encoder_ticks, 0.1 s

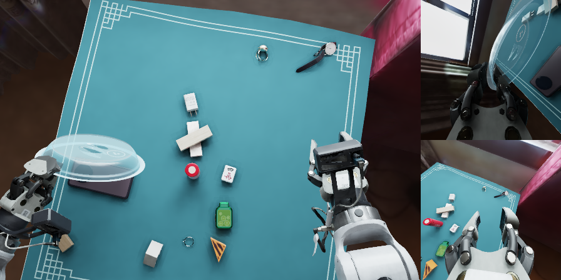R joints -97 -74 90 -125 -80 -13 43, 450 -205 269, 86 26 -43, 36 -92 15, 45. L joints 129 -28 -78 -112 111 34 4, 324 312 216, 93 -32 -20, -30 -33 -89, 10. Camera 305 -8 948, 16 3 -99, 17 -99 0
942,1203,3071,624,1137,1896,2532,45,3511,1734,1160,778,3315,2435,2095,10

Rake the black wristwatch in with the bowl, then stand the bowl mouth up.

930,1232,3043,654,1094,1860,2428,44,3416,1685,1198,762,3307,2378,2080,0
